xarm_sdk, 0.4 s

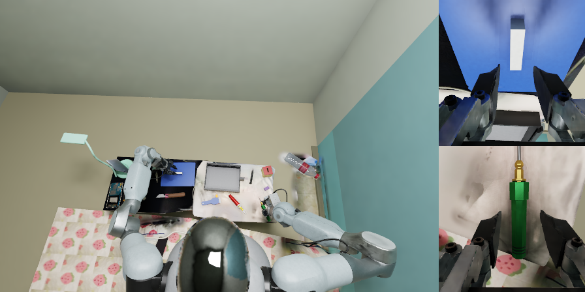R 302 -262 52, 20 8 -98, 38 -93 0, 37. L 510 290 53, 2 -40 -91, 100 5 0, 31. Camera 73 -12 1376, 43 3 -90, 5 -100 -1
right.set_servo_cartesian([302.3, -262.5, 51.8, -179.8, -12.6, 22.0])
right.set_gripper_position(343)
left.set_servo_cartesian([510.0, 290.4, 53.0, 180.0, 23.8, 93.0])
left.set_gripper_position(287)

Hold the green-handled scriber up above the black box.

right.set_servo_cartesian([302.0, -262.7, 16.8, -180.1, -11.9, 22.4])
right.set_gripper_position(352)
left.set_servo_cartesian([511.5, 290.7, 59.0, 179.5, 23.9, 92.7])
left.set_gripper_position(296)
